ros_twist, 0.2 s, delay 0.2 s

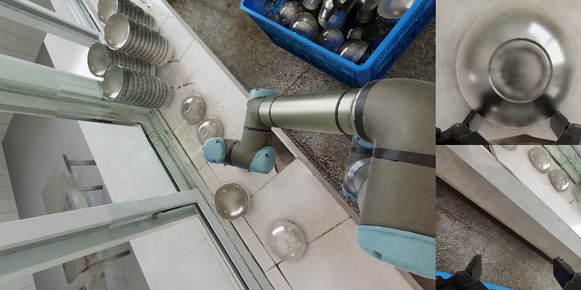R 370 160 144, 29 64 -71, 76 30 58, 88. L 203 605 10, 0 -1 -100, 86 -51 0, 88. Camera -61 319 879, 40 40 -83, -54 -63 -56

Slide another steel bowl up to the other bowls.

right_twist: {linear: {x: 0.000, y: 0.000, z: 0.000}, angular: {x: 0.00, y: 0.00, z: 0.00}}
right_gripper: {position: 0.088}
left_twist: {linear: {x: 0.065, y: 0.113, z: 0.001}, angular: {x: 0.00, y: 0.00, z: 0.00}}
left_gripper: {position: 0.088}
